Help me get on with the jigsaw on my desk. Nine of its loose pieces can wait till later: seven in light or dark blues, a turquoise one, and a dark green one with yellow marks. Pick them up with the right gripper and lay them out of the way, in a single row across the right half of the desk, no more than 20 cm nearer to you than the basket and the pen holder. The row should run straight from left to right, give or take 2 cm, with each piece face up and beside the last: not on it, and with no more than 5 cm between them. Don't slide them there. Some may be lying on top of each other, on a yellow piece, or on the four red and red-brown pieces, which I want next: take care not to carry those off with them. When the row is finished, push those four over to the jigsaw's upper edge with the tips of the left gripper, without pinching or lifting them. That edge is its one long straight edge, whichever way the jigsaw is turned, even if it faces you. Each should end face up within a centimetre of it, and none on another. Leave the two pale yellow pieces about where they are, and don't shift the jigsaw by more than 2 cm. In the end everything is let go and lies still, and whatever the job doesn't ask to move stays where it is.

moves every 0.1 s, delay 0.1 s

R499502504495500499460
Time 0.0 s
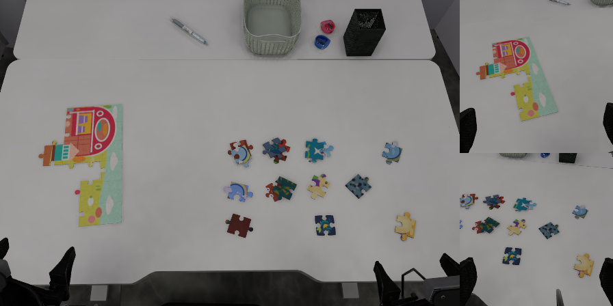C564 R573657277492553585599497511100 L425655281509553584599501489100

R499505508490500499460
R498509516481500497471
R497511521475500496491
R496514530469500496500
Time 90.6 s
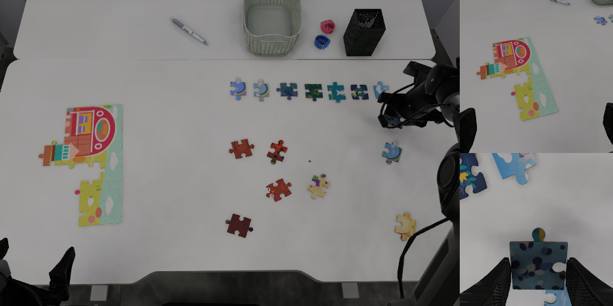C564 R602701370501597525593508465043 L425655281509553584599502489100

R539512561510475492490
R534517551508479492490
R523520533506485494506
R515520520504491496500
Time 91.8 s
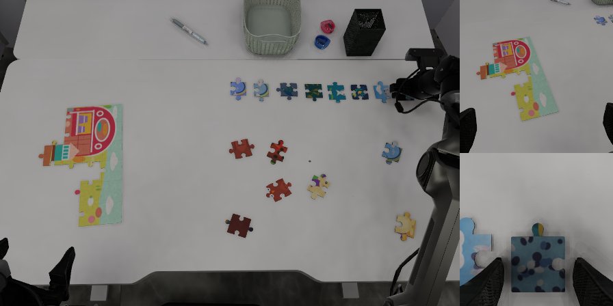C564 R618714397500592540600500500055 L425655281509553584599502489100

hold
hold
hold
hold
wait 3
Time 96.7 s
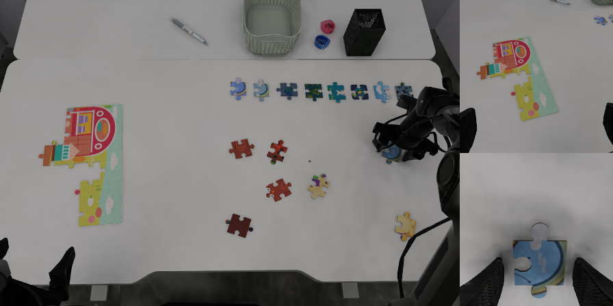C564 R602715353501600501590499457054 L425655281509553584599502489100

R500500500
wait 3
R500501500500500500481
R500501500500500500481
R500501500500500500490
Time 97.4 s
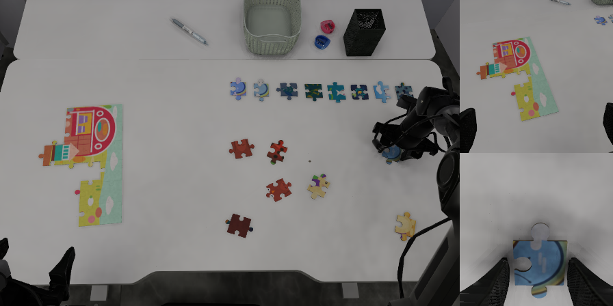C564 R602715353501600502590500457045 L425655281509553584599502489100

hold
hold
hold
R500501500500500500507
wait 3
R502486502501499500490
R504471505502498499490
R515462520507494499490
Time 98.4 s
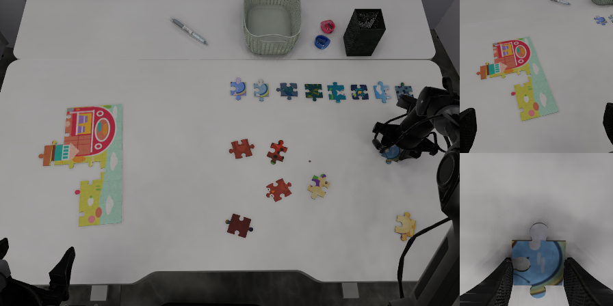C564 R602714353501600502590500457039 L425655281509553584599502489100

R527455536512489499490
R541460557520484498490
R550469569524480497490
R553484574525478495490
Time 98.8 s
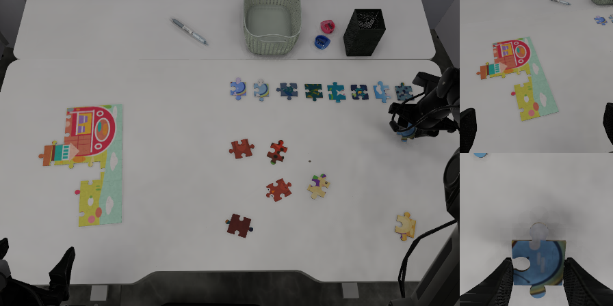C564 R609704363502599514594503465039 L425655281509553584599502489100

R554492577526477493490
R548502570525479492490
R542509562523482491490
R529515542516487493507
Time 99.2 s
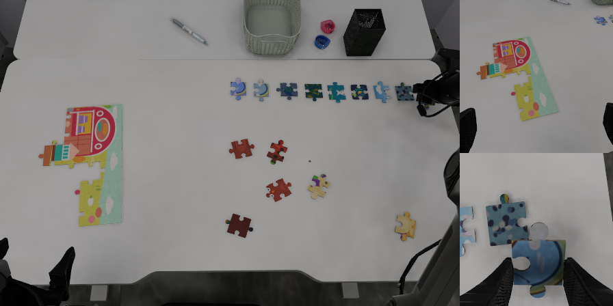C564 R628704389501590543600503491039 L425655281509553584599502489100

R519518527510492495500
R509518512505496497500
R504517504502498499500
R500515501
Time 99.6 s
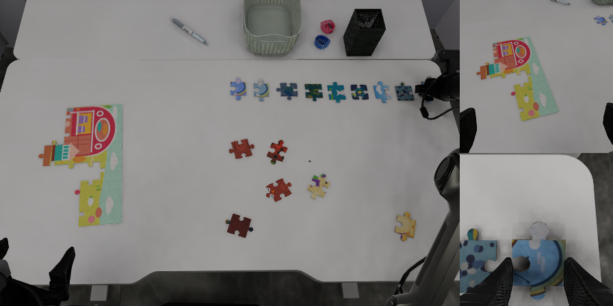C564 R633711398501585553600499500039 L425655281509553584599502489100

R496515499
R496512497498500501514
R497509497498500501513
R498506497498499501507
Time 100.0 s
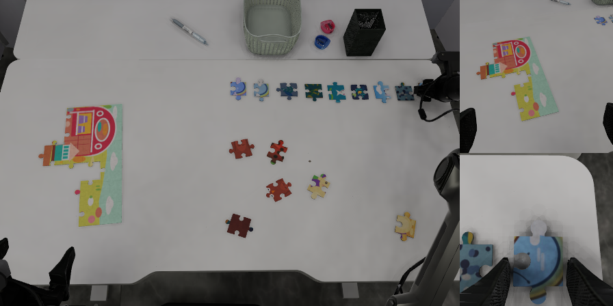C564 R634713398501585553600499499048 L425655281509553584599502489100

R498501499
R498501498
R498501498
R498501498
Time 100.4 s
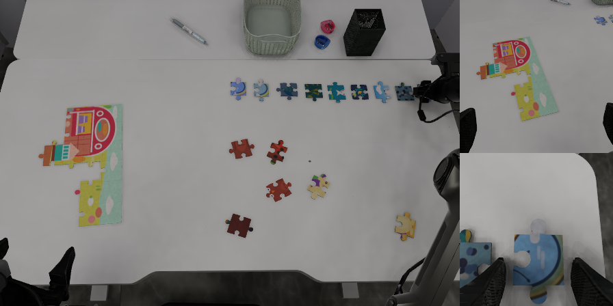C564 R634714398501585553600499499051 L425655281509553584599502489100

R498501498
R498501498
R498501498
R497501498
R497501498
R498501498
R498501498
R498501498
R498501498
R498501498
R498501498
R498501498
R498501498
R498501498
R498501498
R498501498
R498501498
R498501498
hold
R501484498500500499500 L500502504495500500460
R504467497500499498500 L500505508490500500460
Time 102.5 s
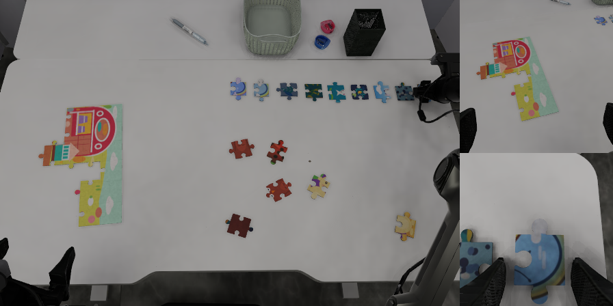C564 R633714398501585553600499500051 L425655281509554584599502489093

R506453477496499498500 L500509516482500500460
R508441460493500497500 L500510522476500501460
R511443448491501496500 L501514531471500501469
R513452442491501496500 L501517538468500501486
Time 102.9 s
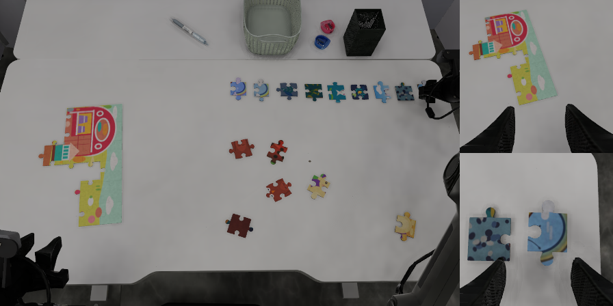C564 R632704390498589546600501502051 L425659286508572569599500488032

R512473456494501496540 L501520546468500501500
R510487471497501496540 L502523550469501501500
R504498489499501498534 L513527556472510503500
R499502499501502500515 L524530560475519504500
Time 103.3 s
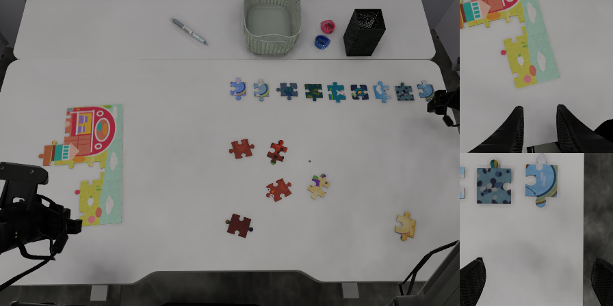C564 R633697375499593537600500502090 L426667300506593536599498488024

R500498504502502500505 L544531556482532506500
R502495504503501499500 L558530550487540506500
R503494504503501499500 L570528537493546505500
R503494504503501499500 L576527528496548505500
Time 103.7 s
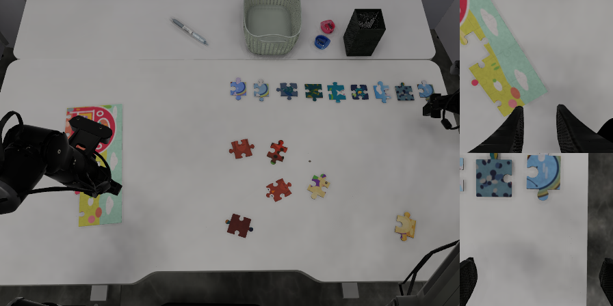C564 R632699374499593536600501502099 L438677316508599513592498461024

R502494505503501499500 L580525515498549504500
R502494505503501499500 L582524507499548504500
R502494505503501499500 L582523497500547503500
R503494504503501499500 L582523490501546502500
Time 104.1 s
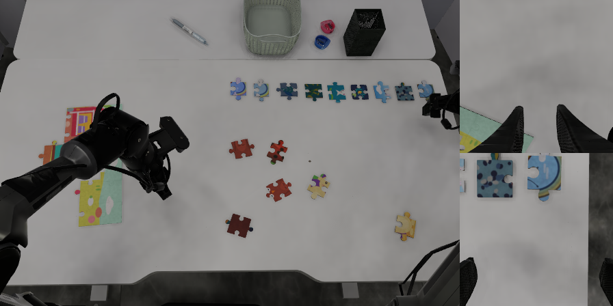C564 R632699374499593536600501501099 L467687322507600502553498415024

R503494504502501498500 L580523482502544501500
R503494504502501498500 L579524477502543501500
R503494504502501498500 L575525471503541501500
R504494504503501498500 L572526468503539501500
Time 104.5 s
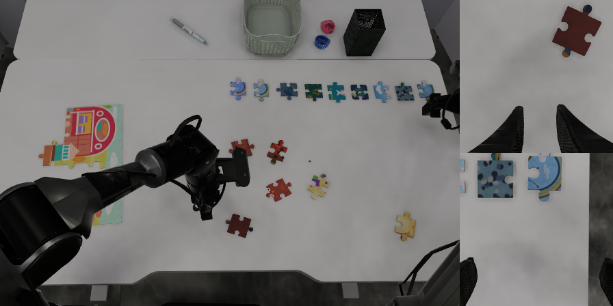C564 R632699374498593536600501501099 L493695315506600499507499400024

R504494504503501498500 L566523468502532499500
R504494504502501498500 L561519469501527498500
R504493504502501498500 L541516478500518499500
R504493504502501499500 L526515485500511500500
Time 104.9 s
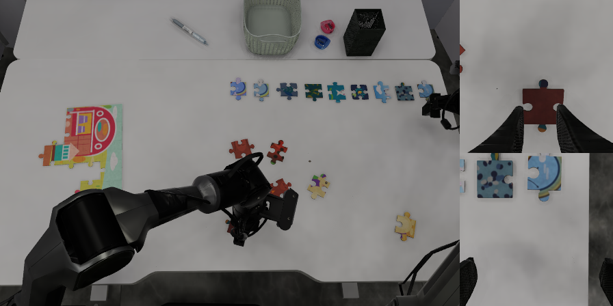C564 R632699374499593536600501501099 L512703306506600499474501403024

R504493504503501499500 L506512495499505501500
R504493504503501498500 L496509501500502502500
R503493504502501498500 L495504502
R503493504502501498500 L495503502
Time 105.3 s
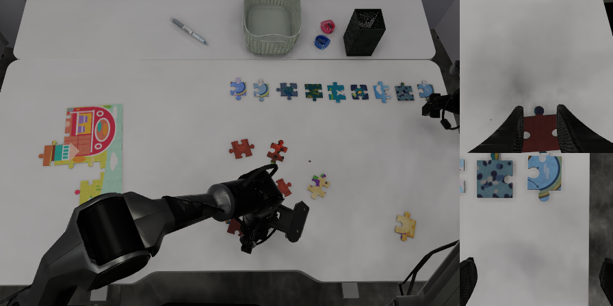C564 R632699375498593536600501501099 L517707303505600498465500406024

R503493504502501498500 L496503501
R504492504503501498500 L496502501
R504493504503501498500 L496502500
R504493503503501498500 L496502500
R504493503502501498500 L496502500
R504492504502501498500 L497502500
R504491504503501498500 L497502500
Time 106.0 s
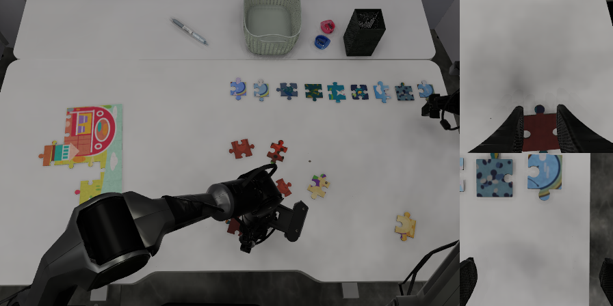C564 R632699374498593536600501501099 L516708303505600498465500406024

R504491504503501498500 L497501500
R504492504503501498500 L497501500
R503492504503501498500 L498501501
R503492504503501498500 L498501501
R504491504503501498500 L498501501
R504491504503501498500
R504491504503501498500
R504491504503501498500
R504491505503501498500
R504491505503501498500
R503491504503501498500
R503491504503501498500
R503491504502501498500
R503491504
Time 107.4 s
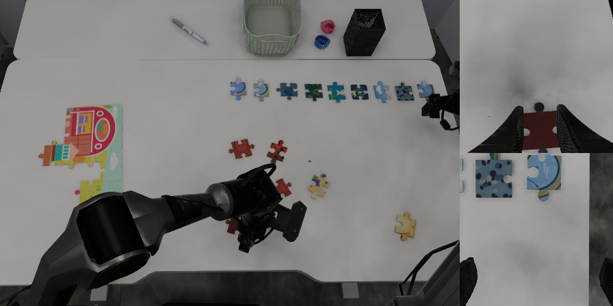C564 R632699375499593536600501501099 L515708303504600498465500406024

R503491503
R503491503
R503492503
R503492503
R503492503 L502505499500498500500
R503492503 L504510499499497500500
R503492503 L504514499
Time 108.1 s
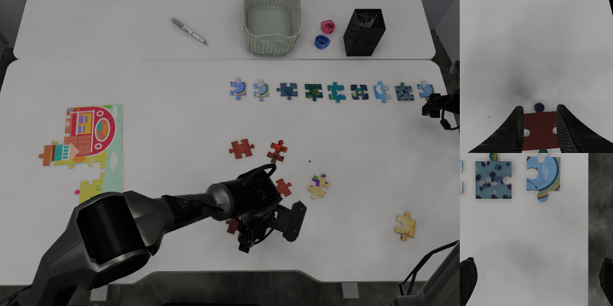C564 R632699375499593536600501501099 L515709303504600498465500406024

R502493502 L504515499
R502494501 L503514499
R502495501 L501513499500498500500
R501495501 L500512498
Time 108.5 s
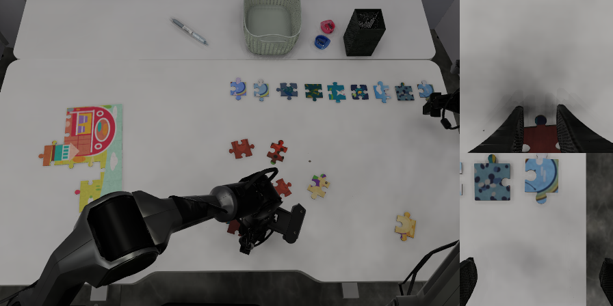C564 R633699375499593537600500500099 L516714303504600498465499406024

R501494502 L499510498499498502500
R501495501 L496505500499499501500
R501495501 L494502501500500500500
R502495501 L488503502
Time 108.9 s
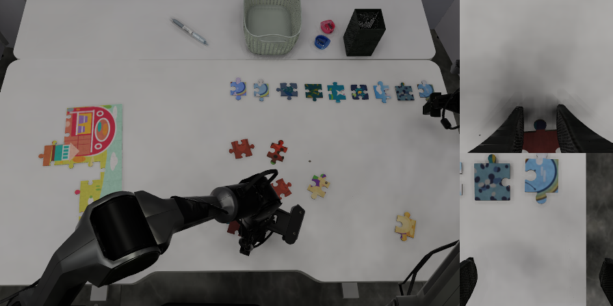C564 R633699375499593537600500500099 L516715303504600498466499406024

R502494501 L482503502
R501494501 L477503503498500501500
R501495502 L476503503
R501495501 L476502504
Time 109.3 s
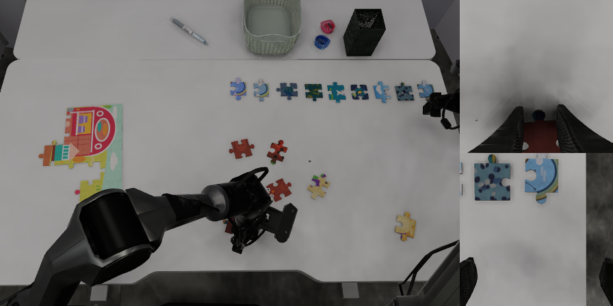C564 R633699375499593537600500500099 L511715305505600499465500406024

R501494501 L477501503
R501495501 L477502503
R501495501 L477501503
R502494501 L478502503
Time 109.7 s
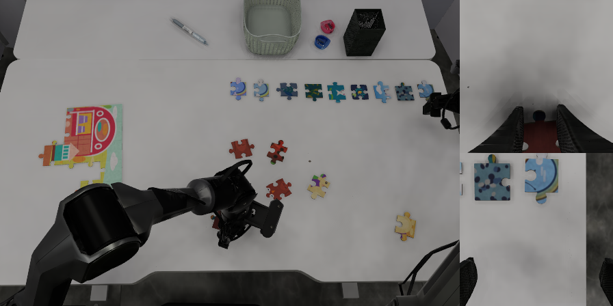C564 R633699375499593537600500500099 L504715307504600498465500406024

R501495501 L478502503
R501495501 L478502503
R501494501 L477501503
R501495502 L477501503
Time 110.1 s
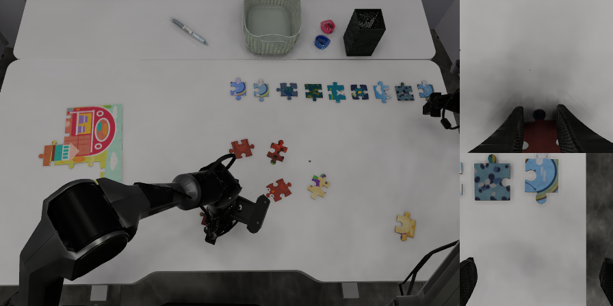C564 R633699375499593537600500500099 L498715309504600498465500406024

R502495501 L477501503
R501495501 L478501503
R501494501 L478501504
R501494501 L478501504
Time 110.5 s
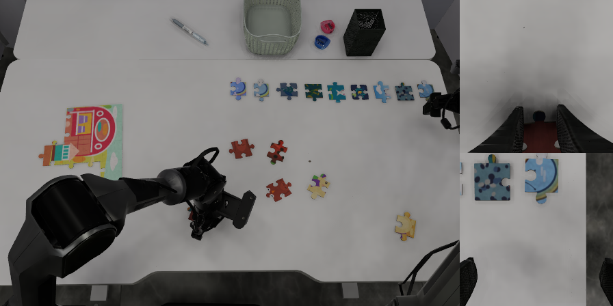C564 R633699375499593537600500500099 L492715311504600498465499406024

R501495501 L478501504
R502495501 L479501503
R501495501 L479501503
R502494501 L479501503
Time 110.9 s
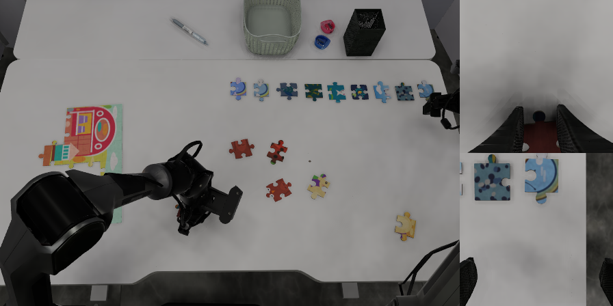C564 R633699375499593537600500500099 L484715313504600497465499406024

R502494501 L478501503
R501495501 L478500504500498500500
R501494502 L478501504
R502494501 L479501504499494500500
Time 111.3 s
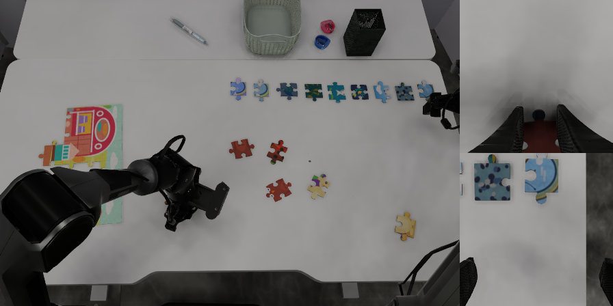C564 R633699375499593537600500500099 L478715315504600497465499406024

R501494501 L479500505499491500500
R501494501 L479500506499487500500
R501495501 L480500506499485499500
R501495501 L480500506499484499500
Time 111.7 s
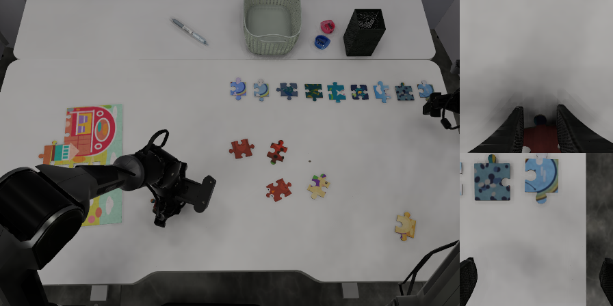C564 R633699375499593537600500500099 L471715318504600498471499404024

R501495501 L480500505499484499500
R501495501 L480501503499489500500
R502494501 L479501501499495500500
R501495501 L480500499
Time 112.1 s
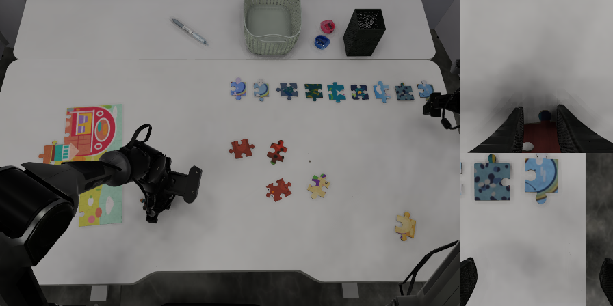C564 R633698375500593537600500500099 L464715320505600499486499401024

R501496501 L480500498
R501496501 L484500498
R501497501 L488500498
R501497501 L492501498500500500500
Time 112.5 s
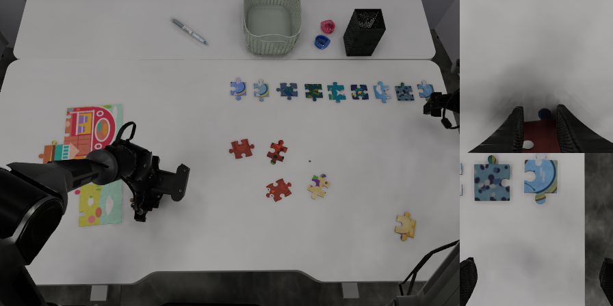C564 R633698375500593537600500500099 L458715321505600499487499401024

R501497501 L494502498500500501500
R501497501 L497502498
R501497501 L497502497
R501497501 L498502497
